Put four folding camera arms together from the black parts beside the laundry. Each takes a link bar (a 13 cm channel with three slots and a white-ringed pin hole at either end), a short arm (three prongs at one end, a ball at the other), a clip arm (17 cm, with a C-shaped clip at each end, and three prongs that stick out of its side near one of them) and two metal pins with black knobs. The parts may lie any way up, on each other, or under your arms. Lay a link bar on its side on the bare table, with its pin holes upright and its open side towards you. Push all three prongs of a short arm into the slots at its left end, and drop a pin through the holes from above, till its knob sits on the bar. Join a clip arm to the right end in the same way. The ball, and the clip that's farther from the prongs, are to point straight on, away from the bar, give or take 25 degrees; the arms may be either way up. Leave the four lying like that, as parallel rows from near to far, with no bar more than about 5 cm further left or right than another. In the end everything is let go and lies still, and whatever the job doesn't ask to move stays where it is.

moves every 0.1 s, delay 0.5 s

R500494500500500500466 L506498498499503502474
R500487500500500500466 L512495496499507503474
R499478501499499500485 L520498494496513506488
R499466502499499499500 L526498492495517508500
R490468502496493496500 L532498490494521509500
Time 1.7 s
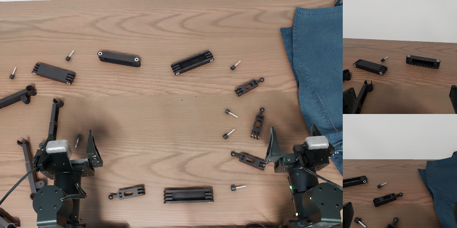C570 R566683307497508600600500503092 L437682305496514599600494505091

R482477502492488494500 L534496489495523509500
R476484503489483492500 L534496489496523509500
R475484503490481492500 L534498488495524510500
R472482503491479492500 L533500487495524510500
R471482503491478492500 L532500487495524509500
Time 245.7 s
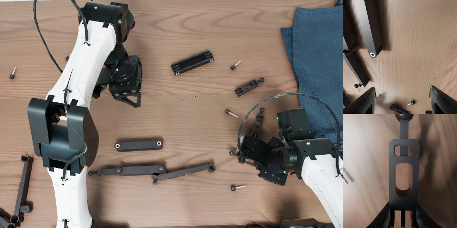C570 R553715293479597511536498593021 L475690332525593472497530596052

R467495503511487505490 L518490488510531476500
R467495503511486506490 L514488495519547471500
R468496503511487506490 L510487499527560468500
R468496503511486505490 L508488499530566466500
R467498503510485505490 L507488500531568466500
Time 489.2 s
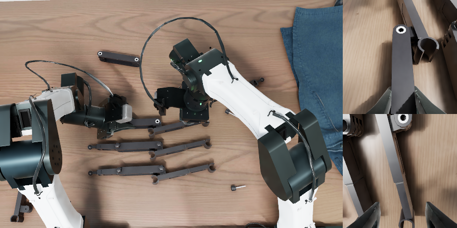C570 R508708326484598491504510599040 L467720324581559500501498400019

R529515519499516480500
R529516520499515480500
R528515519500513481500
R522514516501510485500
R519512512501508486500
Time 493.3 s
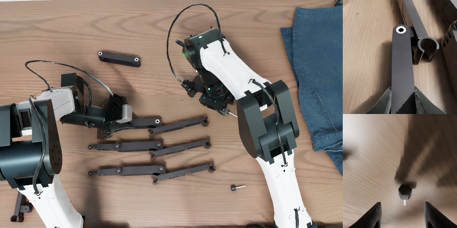C570 R536719333535590473556503583039 L467720324581559500501498400019

R502501500502498501500
R502499499
R502498499
R502498499
R502498499
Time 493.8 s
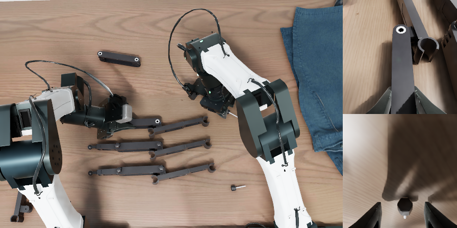C570 R537722333535590474556502583039 L467720324581559500501498400019

R502498499
R502498499
R502498499
R502498499
R501498499
R500498499
hold
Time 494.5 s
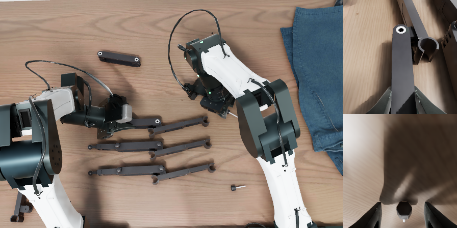C570 R537723333534591475556502583039 L467720324581559500501498400019

hold
R499498500
hold
hold
hold
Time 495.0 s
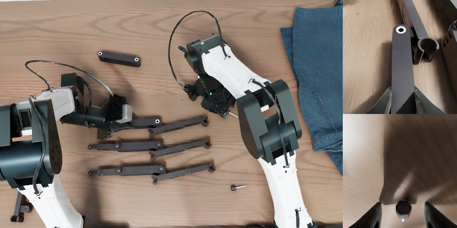C570 R537723333535591476555501584039 L467720324581559500501498400019

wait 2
R500501500
R500503500
R500503499
R500503499
R500503500500500500495
R500503499500500500495
R500503499500500500494
R499503498499500500494
R499502498499500500494
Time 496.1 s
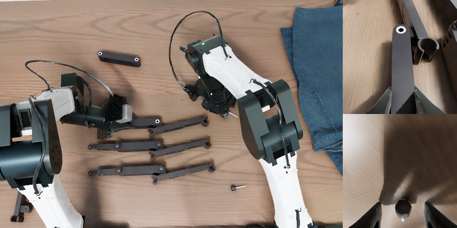C570 R537723333535591476555501584039 L467720324581559500501498400019

R499502499499500500494
R499502499499500500494
R499502500499500500494
R499503500500500500494
R499503500500500500494
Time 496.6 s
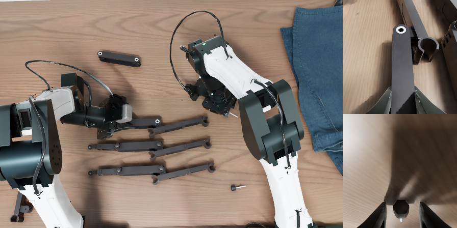C570 R538723333534591477555500583029 L467720324581559500501498400019

R500502499499500500494
R500502499499500500494
R500502500500500500495
R499502500500500500495
R500502499499500500495
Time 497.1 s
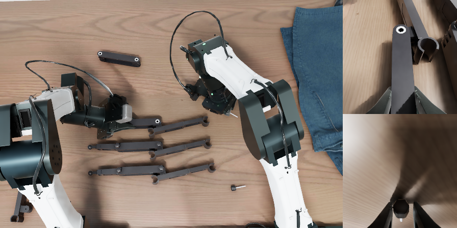C570 R538723333535591477555500584018 L467720324581559500501498400019

R499495501500500500495
R498488503502500501507
R497478505504500502500
R496469506505500502500
R495455504507500506500
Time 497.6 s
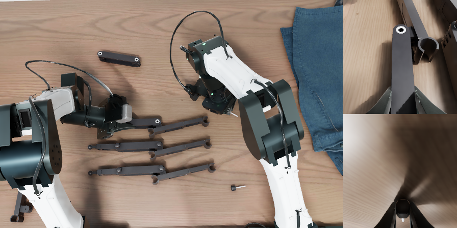C570 R538723333535591477555500584012 L467720324581559500501498400019

R493443504509501510500
R485440503511500516500
R478446502511499521500
R476457497509498523500
R477466491505498524500
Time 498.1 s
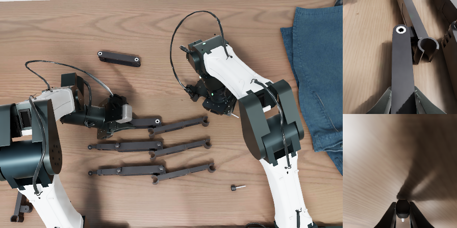C570 R538721332535590475555502583012 L467720324581559500501498400019

R477476489503497524500
R476481490504496524500
R475484491505495524500
R474483491505495525500
R474483492506494525500
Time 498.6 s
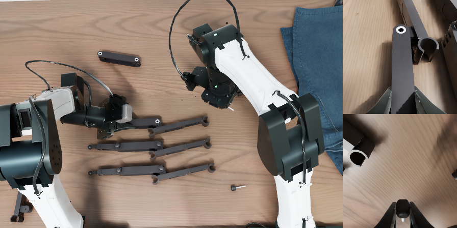C570 R532705331515598485555505584012 L467720324581559500501498400019

R474482493506493525500
R473483492506493524500
R473483492507492524500
R473483492507492524500
R473482492507491524500
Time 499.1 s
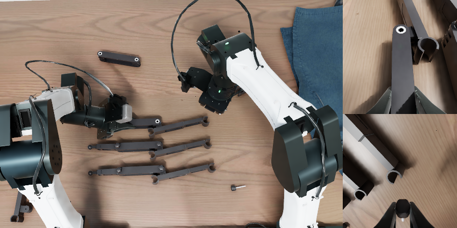C570 R523704329487599489548516586013 L467720324581559500501498400019

R472481491507490524500
R472480491508490524500
R472479491508489524500
R473478490508489524500
R473481489508488523500
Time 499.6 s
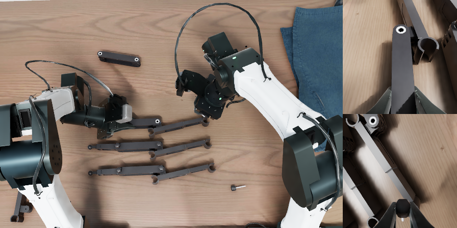C570 R513704327460592495536521591013 L467720324581559500501498400019

R475484487507488522500
R475489487507488522500
R474494487508487522500
R473498486507487521500
R475503485505487518500
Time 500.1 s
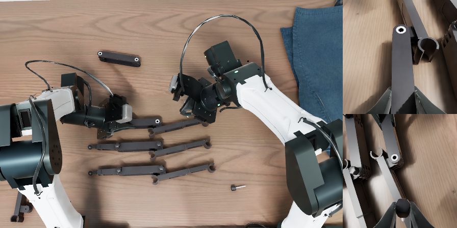C570 R503704327437577497520519596013 L467720324581559500501498400019

R480507485501489514500
R484506488502490512500
R485502491504491512500
R486500492504491511500
R488501491503492510500
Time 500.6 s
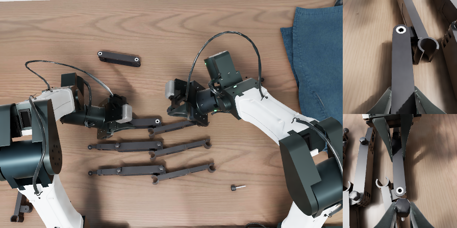C570 R494704327418558498503507600013 L467720324581559500501498400019

R491504492502494507500
R494506493500495505500
R495508494500496503500
R496506494500497502500
R497503494
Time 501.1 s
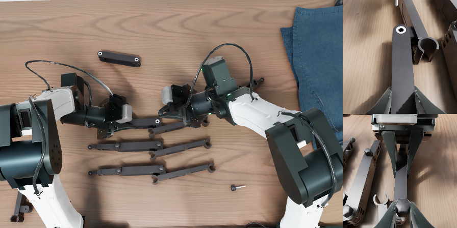C570 R488706327411545495493498600013 L467720324581559500501498400019

R497501494
R497501495
R497501495
R497501495
R497501495
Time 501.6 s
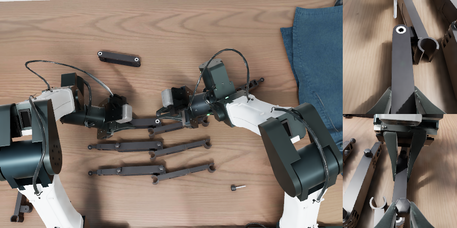C570 R487708327409540493490495599013 L467720324581559500501498400019

R498500496
R499501498
hold
hold
hold
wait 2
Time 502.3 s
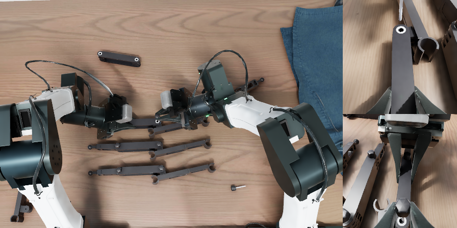C570 R486708325409539491488495599013 L467720324581559500501498400019

R499503500
R498505499498500499500
R498508499
R499505500
R499502501
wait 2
R500499502
R500499502
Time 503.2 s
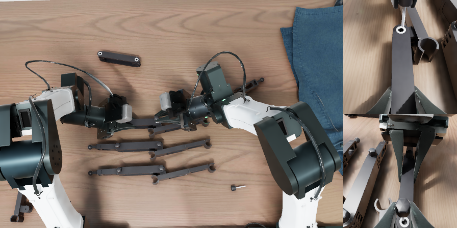C570 R486710325409540490488496599013 L467720324581559500501498400019

R500499502
R500499502
R500499502
R500499502
R500499502
hold
R500499502
R502499504
R503500506
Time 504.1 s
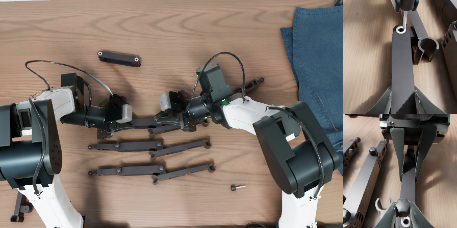C570 R485710324409540490488497599013 L467720324581559500501498400019

R503499506
R502499506
R501498505
R501498505
R501499505
R501499504
R502499503
R502499502
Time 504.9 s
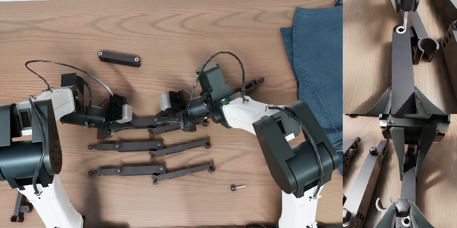C570 R485711324409540489488499599013 L467720324581559500501498400019

R501499502
hold
hold
hold
hold
R500502500
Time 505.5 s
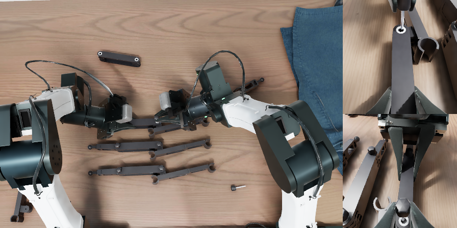C570 R486710325409540490488497599013 L467720324581559500501498400019

R499504499499500500500
R499505499
R499505499498500500500
R499504499
R499504500
R499505500499500500500
R499505500
R499503500
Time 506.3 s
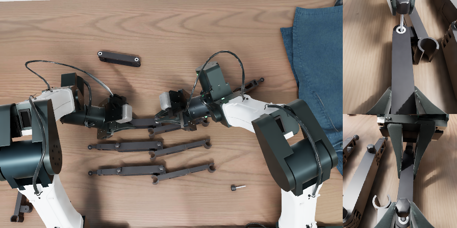C570 R486712325409541489488498599013 L467720324581559500501498400019

hold
hold
hold
R498501499499500500500
R497503498
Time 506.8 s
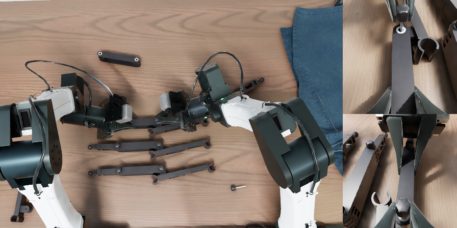C570 R486714325409541489488500599013 L467720324581559500501498400019

R497504499498499499500
R499505500
R499503500
hold
R499500498499500500516
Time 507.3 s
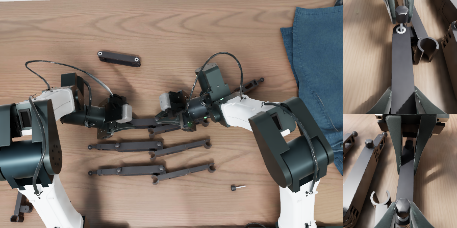C570 R486714325409541489488499599013 L467720324581559500501498400019

R499500498500500500516
R499500498500500500509
hold
hold
hold
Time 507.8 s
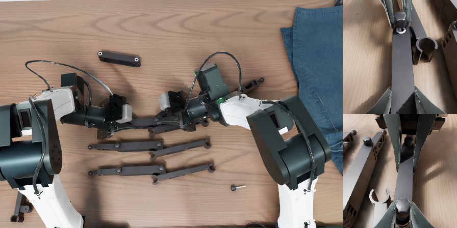C570 R485715326410541488488501599016 L467720324581559500501498400019

R507499500499502499500
R512499501499503499500
R512499500499503499500
R514497500499503499500
R512494500500503500500
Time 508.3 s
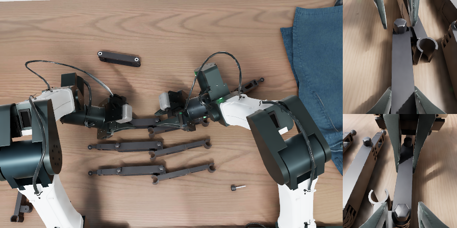C570 R485715326409541489488501599028 L467720324581559500501498400019

R512493499500503500500
R512491499
R512490500501503500500
R511490500501503500500
R508490499
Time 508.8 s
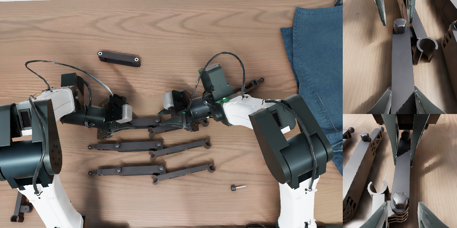C570 R488717326410541490490503599028 L467720324581559500501498400019

R505490499
R504490499
R504490499
R504490499
R503489499
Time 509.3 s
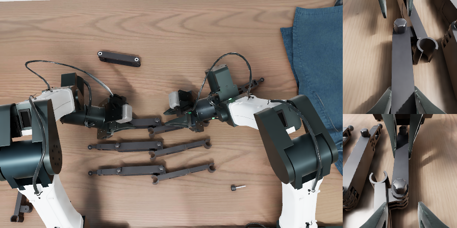C570 R492717327409541492493504600028 L467720324581559500501498400019

R502491500
R501495500
hold
R501502499
hold
hold
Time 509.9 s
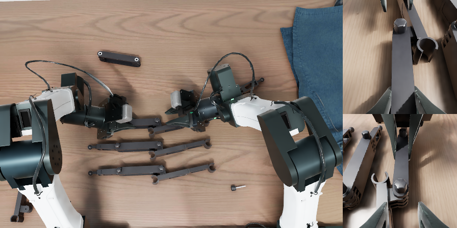C570 R492715327409541493494503600028 L467720324581559500501498400019

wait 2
R502492503502500500500 L501500500500500500534
R503483505504501501500 L500500500500500500534
R504474508506501502500 L501500500500500500518
R505470508507500502500
R497477511504498500500 L499493502502500500500
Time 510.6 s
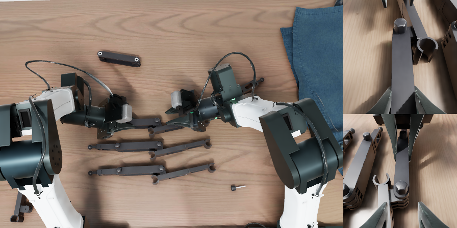C570 R493714326409541493494503600028 L467720324581559500501498400019

R487481517504496500500 L498487505503499500500
R477487529506498499500 L497482507504499500500
R472498536506500497500 L496476507505499500500
R471512533501501494500 L495474509506499500500
R470519532499503493532 L494471512507499500500
